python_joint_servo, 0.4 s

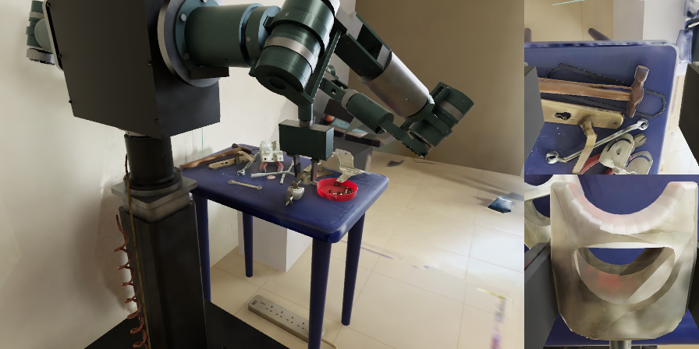R joints -42 63 31 -108 51 105 65, 376 -212 96, 10 0 -99, -2 -100 0, 47. L joints 19 105 71 95 -140 138 -60, 461 405 360, 29 2 -96, 96 4 29, 49. Camera -451 -650 488, 75 54 -39, 58 -81 0
right.servo_j([-0.727, 1.103, 0.542, -1.887, 0.893, 1.840, 1.134])
right.gripper.move(0.047)
left.servo_j([0.336, 1.830, 1.233, 1.650, -2.441, 2.414, -1.051])
left.gripper.move(0.049)

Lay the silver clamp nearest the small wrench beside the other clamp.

right.servo_j([-0.732, 1.056, 0.553, -1.930, 0.901, 1.851, 1.237])
right.gripper.move(0.002)
